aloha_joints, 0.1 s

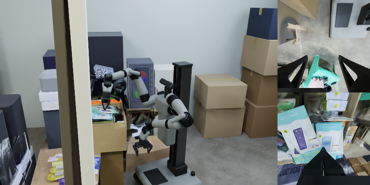R joints 16 160 58 -93 49 -50 -67, 533 -103 319, 20 11 -97, 28 95 16, 0. L joints -56 74 -77 -142 -4 57 -56, 338 174 26, -1 -2 -100, -100 1 1, 90. Torso joints 329. Base. Camera 1021 1588 1088, -39 -85 -34, -91 42 0
[-0.986, 1.284, -1.338, -2.481, -0.073, 0.995, -0.986, 1.00, 0.274, 2.788, 1.020, -1.620, 0.851, -0.875, -1.171, 0.00, 0.329, 0.000, 0.000, 0.000]

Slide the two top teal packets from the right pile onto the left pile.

[-0.986, 1.284, -1.338, -2.481, -0.073, 0.995, -0.986, 0.99, 0.294, 2.782, 1.021, -1.620, 0.837, -0.861, -1.172, 0.00, 0.329, 0.000, 0.000, 0.000]
